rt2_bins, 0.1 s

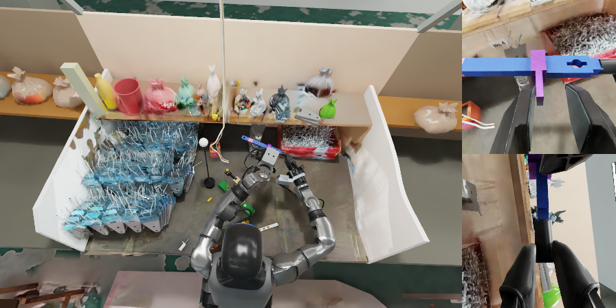R 444 -169 266, 86 46 24, -21 -11 97, 15. L 439 -90 279, 91 -22 -34, -30 -94 -18, 27. Camera -134 31 1120, 56 4 -83, 7 -100 1

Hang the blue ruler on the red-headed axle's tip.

0 128 128 128 128 128 128 255 126 128 129 128 128 128 169
